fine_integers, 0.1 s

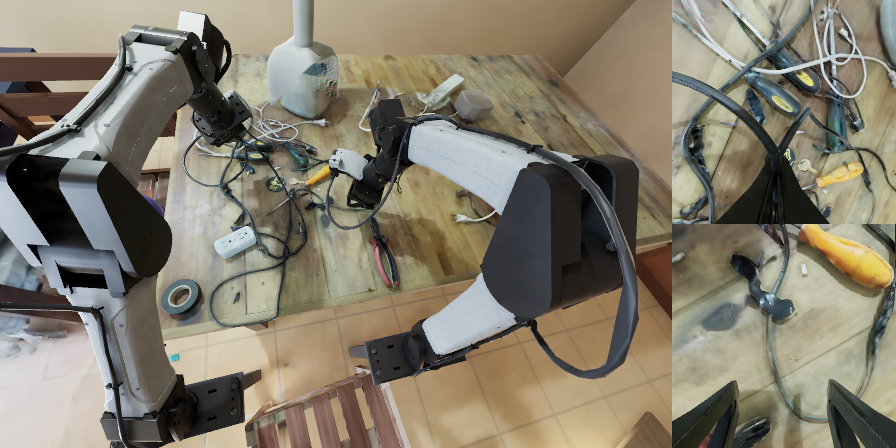R 367 -170 78, 22 24 -94, 87 -49 8, 61. L 518 87 143, 37 -15 -92, 41 -86 31, 5. Camera 49 1 566, 43 -19 -88, -21 -97 11
36676,-17039,7846,-25847,-15417,-4885,6129,51785,8722,14254,27752,6878,4869,452

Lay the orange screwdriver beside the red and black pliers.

41023,-14817,8028,-21682,-20421,-4838,6042,51792,8729,14251,27748,6878,4894,0
